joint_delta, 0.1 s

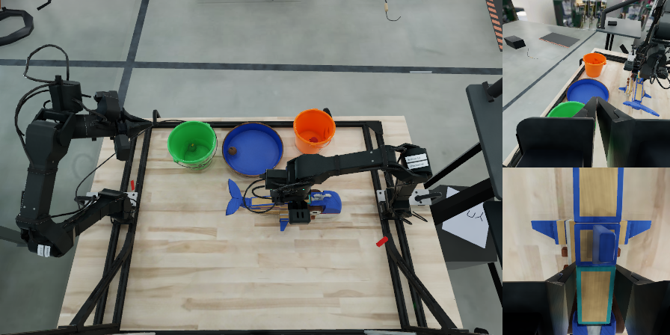R joints -2 105 80 -64 0 -3, 16 -123 101, 0 1 -100, 100 -1 0, 31. L joints 79 48 72 -65 51 33, 147 289 366, 31 -85 -42, -94 -35 1, 0. Camera -297 9 1021, 43 1 -90, -1 -100 -2

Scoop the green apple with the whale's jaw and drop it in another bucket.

R499499478525498500485 L500500500500500500501
